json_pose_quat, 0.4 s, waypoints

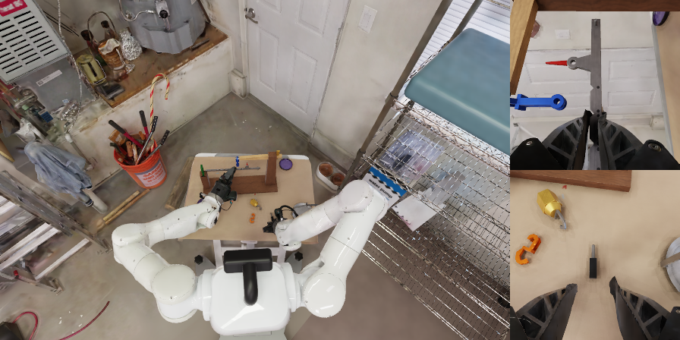R 336 -127 51, 50 10 -86, 20 -98 0, 32. L 548 66 173, 89 -46 -1, -1 0 -100, 11. Camera -99 3 1283, 50 -3 -86, -3 -100 2
{"right": {"position": [0.336, -0.127, 0.051], "rotation": [0.028, -0.960, -0.097, -0.261], "gripper": 0.032}, "left": {"position": [0.548, 0.066, 0.173], "rotation": [0.367, -0.370, 0.606, -0.601], "gripper": 0.011}}

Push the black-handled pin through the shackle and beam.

{"right": {"position": [0.356, -0.123, 0.013], "rotation": [0.029, -0.960, -0.096, -0.261], "gripper": 0.030}, "left": {"position": [0.548, 0.066, 0.174], "rotation": [0.366, -0.369, 0.606, -0.602], "gripper": 0.000}}
